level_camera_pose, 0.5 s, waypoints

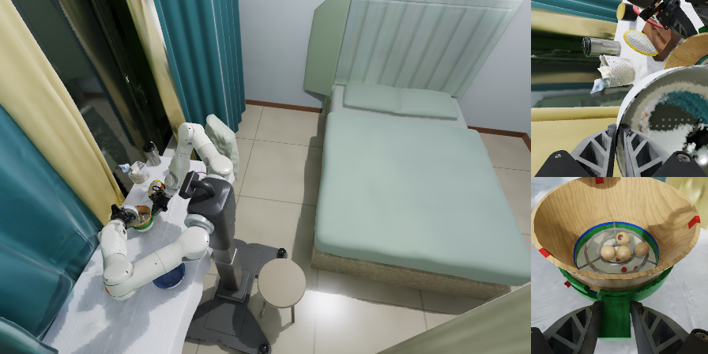R -668 1446 897, -61 68 -40, -55 1 84, 24. L -760 1260 804, -26 46 85, 18 89 -42, 3. Camera 1519, 0 78 63, 100 0 0
R333862474439568460445501584024 L310815451474546585518589458003

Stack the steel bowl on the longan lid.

R333862474439568460445501584000 L309826418489587549533549420000
